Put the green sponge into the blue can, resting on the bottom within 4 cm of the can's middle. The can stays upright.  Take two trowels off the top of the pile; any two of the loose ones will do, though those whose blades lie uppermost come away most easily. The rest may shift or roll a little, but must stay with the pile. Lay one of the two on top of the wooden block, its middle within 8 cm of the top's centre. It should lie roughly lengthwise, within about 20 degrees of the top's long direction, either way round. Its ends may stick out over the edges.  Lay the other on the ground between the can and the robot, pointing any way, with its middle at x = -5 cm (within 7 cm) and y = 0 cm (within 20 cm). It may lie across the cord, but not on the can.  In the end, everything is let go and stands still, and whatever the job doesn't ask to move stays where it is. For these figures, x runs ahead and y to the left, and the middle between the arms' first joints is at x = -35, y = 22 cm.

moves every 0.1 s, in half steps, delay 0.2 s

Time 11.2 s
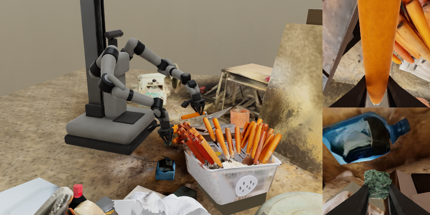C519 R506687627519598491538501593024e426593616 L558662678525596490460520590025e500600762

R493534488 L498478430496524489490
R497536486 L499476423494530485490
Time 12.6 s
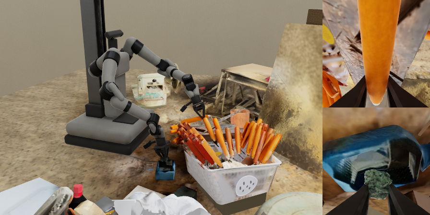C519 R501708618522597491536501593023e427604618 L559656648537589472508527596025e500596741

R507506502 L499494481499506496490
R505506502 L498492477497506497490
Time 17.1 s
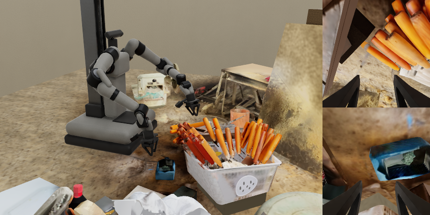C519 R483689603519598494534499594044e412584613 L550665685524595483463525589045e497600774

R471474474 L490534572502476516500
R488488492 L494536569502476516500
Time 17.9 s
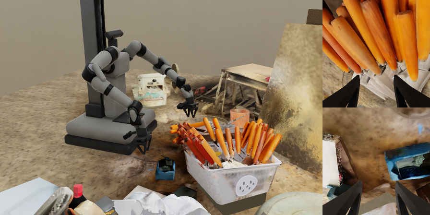C519 R475683596517598494535500594044e407578613 L547680713509599490432513572045e491600787

L497536561500478513500
L497526544501484508500
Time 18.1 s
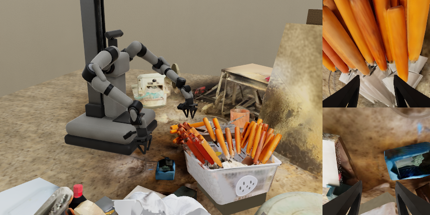C519 R475683596517598494535500594044e407578613 L546683718505599490427510567045e490601789

L501518536500486506500
L499516530498488507500
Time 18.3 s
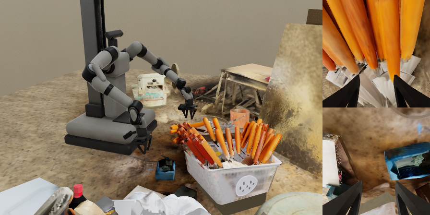C519 R475683597517598494535500594044e407578613 L545687723502600491422507562045e489601791

L499518532498488507500
L499518532500488506500
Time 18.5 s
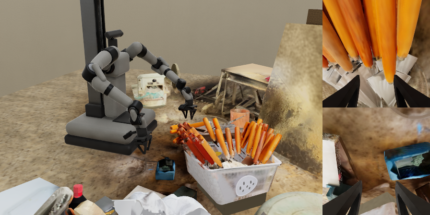C519 R475683597517598494535500594044e407578613 L545688726500600491420505559045e488601792

L500514523500490504500
L503510518500492504500
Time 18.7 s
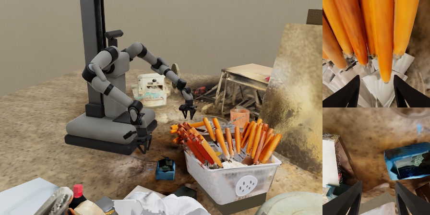C519 R475683597517598494535500594044e407578613 L545690729498600491417504556045e488602793

L503508518501494504500
L500508517501494502500
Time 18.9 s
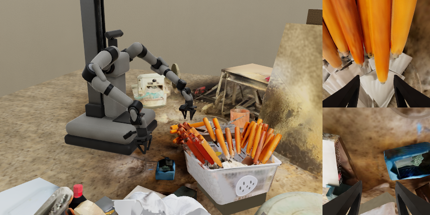C519 R475683597517598494535500594044e407578613 L545691730497599490416503554045e488602793

L499506513499494503500
L499508513500494504500
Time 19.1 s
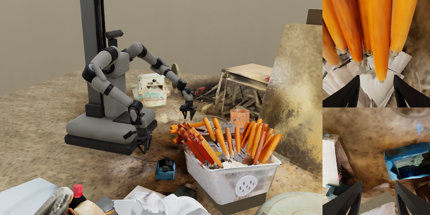C519 R475683597517598494535500594044e407578613 L545691732496600491415502553045e487602793

L502504512
L502504510
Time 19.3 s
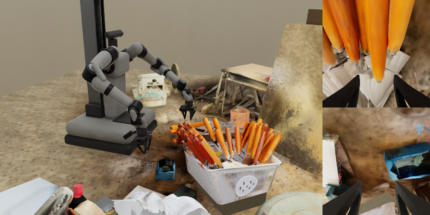C519 R475683597517598494535500594044e407578613 L544692733496599491415501552045e487602794

L500504506
L500504506
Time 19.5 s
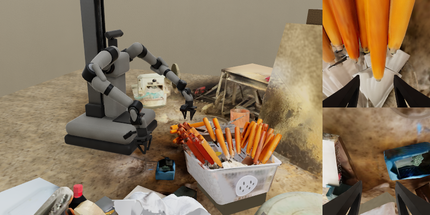C519 R475683597517598494535500594044e407578613 L545692734495599491414501551045e487602794

L501502504
L501500504
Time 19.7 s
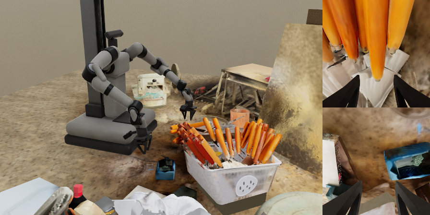C519 R475683597517598494535500594044e407578613 L545693734495599491414501551045e487602794

hold
hold
hold
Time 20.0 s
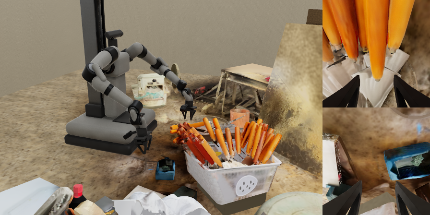C519 R475683597517598494535500594044e407578613 L545693734495599491414500551045e487602794

hold
hold
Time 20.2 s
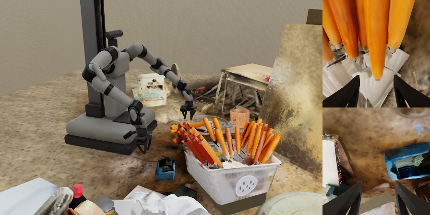C519 R475683597517598494535500594044e407578613 L545693734495599491414500550045e487602794

hold
L498530501501498502490
L497560499501500504490
L491568493501502504494
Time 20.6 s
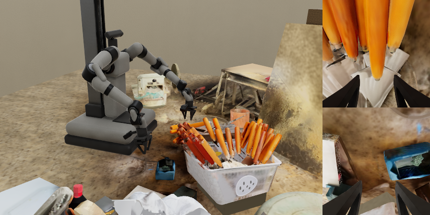C519 R475683597517598494535500594044e407578613 L545693735495599491413500550043e487603794

L490544480
L501522485
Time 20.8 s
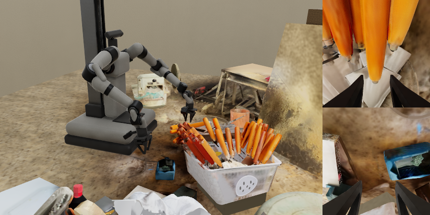C519 R475683597517598494535500594044e407578613 L545700737493599492413497549035e487606792

L502512493
L502510493
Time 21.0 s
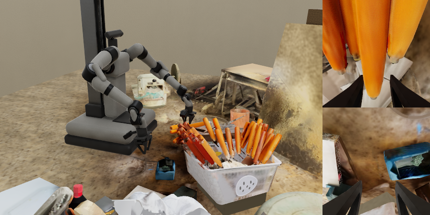C519 R475683597517598494535500594044e407578613 L544704736492599492413497550035e487609790

L501506491499500498465
L503502490499500498465
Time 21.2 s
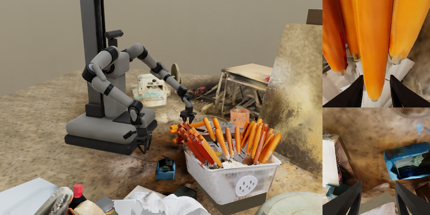C519 R475683597517598494535500594044e407578613 L544705736492599492413497549035e487609790

L500502494500502500476
L497502493500502500476
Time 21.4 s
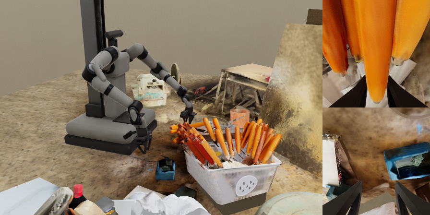C519 R475683597517598494535500594044e407578613 L544705735493599492413498549025e487610790

L500500494500502500476
L500484494
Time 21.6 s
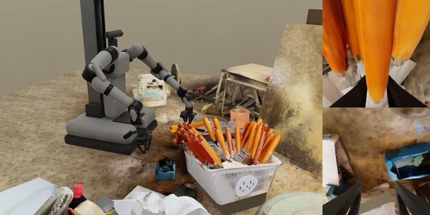C519 R475683597517598494535500594044e407578613 L544705735493599492413498549025e487610790

L500468494
L499442496
L504420499
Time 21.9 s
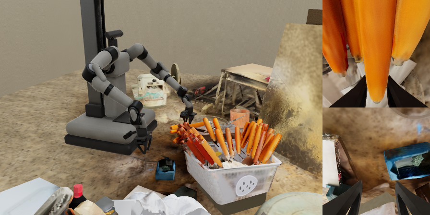C519 R475683597517598494535500594044e407578613 L544705735492599492413498550025e487609790

L508420504
L506430504
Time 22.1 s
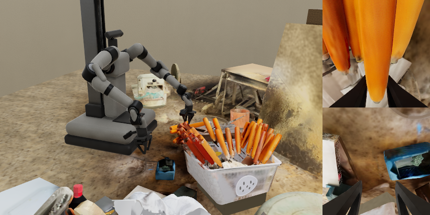C519 R475683597517598494535500594044e407578613 L543699734492599491414497550025e487606792

L501460504
L499484503
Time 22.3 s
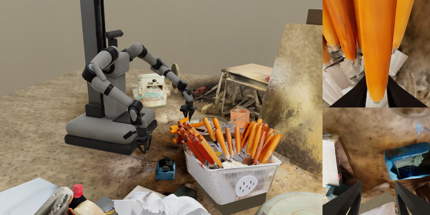C519 R475683597517598494535500594044e407578613 L544692734493599491414498550025e487602794

L496496501
L496496501
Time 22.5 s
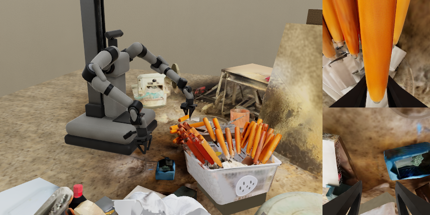C519 R475683597517598494535500594044e407578613 L545689734493599491414498550025e487600794

L499496498
L501496497
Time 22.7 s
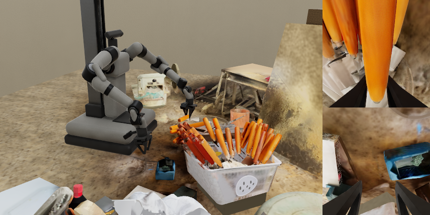C519 R475683597517598494535500594044e407578613 L544689735493599492414498550025e487600795

L501496497
hold
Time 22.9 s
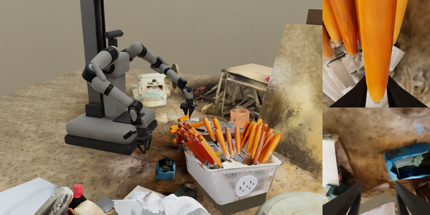C519 R475683597517598494535500594044e407578613 L544689735493599492413498550025e487600795

hold
hold
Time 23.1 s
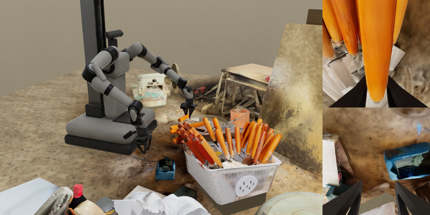C519 R475683597517598494535500594044e407578613 L544688735493599492414498550025e487600795

hold
L482490487501498497490
L465480475
L454472462501502497490
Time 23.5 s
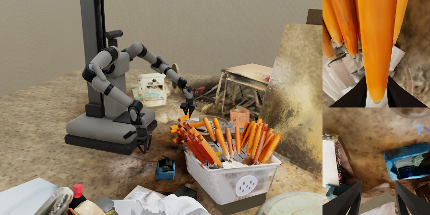C519 R475683597517598494535500594044e407578613 L544688734493599492413498550025e487599795

L456470463505500496490
L454468464505500496490
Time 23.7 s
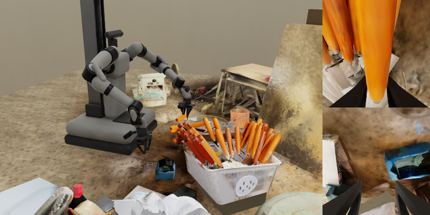C519 R475683597517598494535500594044e407578613 L538686731492599493413497550025e487598795

L472478476
L473480474503500497490
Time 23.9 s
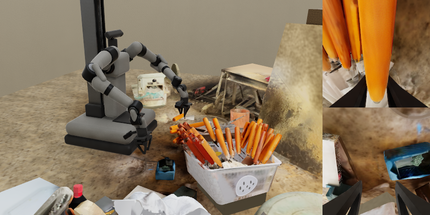C519 R475683597517598494535500594044e407578613 L533683727493600494413497549025e487597795

L464478471507498495490
L446472454505502496490
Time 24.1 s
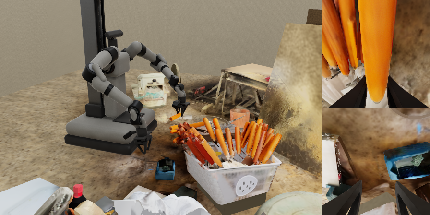C519 R475683597517598494535500594044e407578613 L530681724493600495413497549025e487596795

L466480461
L472484464
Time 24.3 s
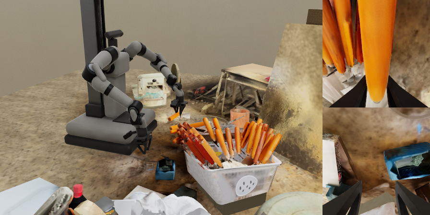C519 R475683597517598494535500594044e407578613 L525679722494600498412496548025e487595794

L462486461502500495490
L446482447503502497490
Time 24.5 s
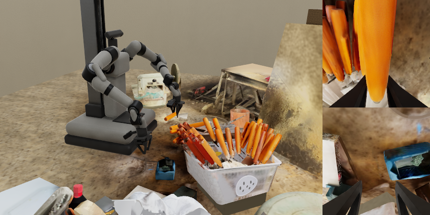C519 R475683597517598494535500594044e407578613 L521677719494600499413496548025e488596793

L462488456
L472490459500502496490
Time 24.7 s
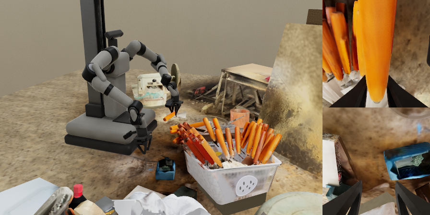C519 R475683597517598494535500594044e407578613 L516676716495600501412496548025e489596791

L463494458504500494490
L442494443503502497490
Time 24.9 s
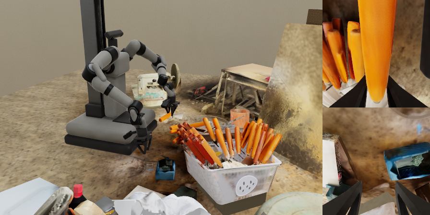C519 R475683597517598494535500594044e407578613 L512675712495600501412495548025e491597788

L464492454
L472494455499504496490
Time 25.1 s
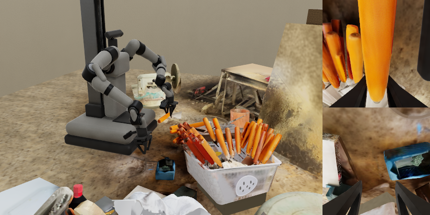C519 R475683597517598494535500594044e407578613 L507675709496600504412495547025e492598784

L464500454502500495490
L444504442503502497490
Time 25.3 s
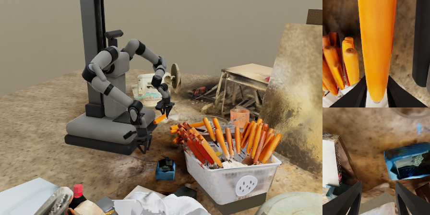C519 R475683597517598494535500594044e407578613 L503675704497600504412495548025e493599780

L465502458
L476502458500502496490
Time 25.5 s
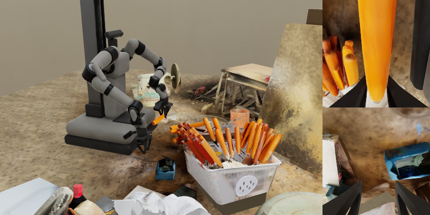C519 R475683597517598494535500594044e407578613 L498675700498600506412495548025e495600775

L468510454504498494490
L450514440
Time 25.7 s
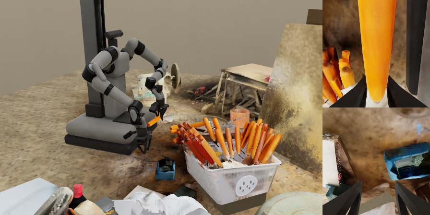C519 R475683597517598494535500594044e407578613 L494675696498600506413495548025e496602769

L465506451499504498490
L476516458500502496490
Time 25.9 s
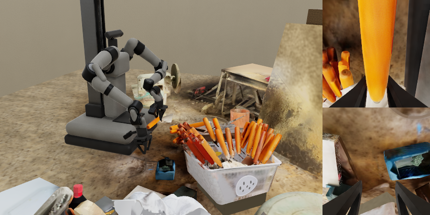C519 R475683597517598494535500594044e407578613 L490677693499600509412495547025e496603763

L474530452504498494490
L461534440
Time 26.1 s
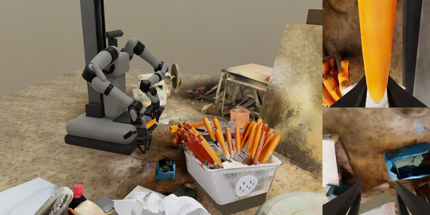C519 R475683597517598494535500594044e407578613 L487677688500600509413496548025e496605757

L469518452
L488522455500500496490e490502440
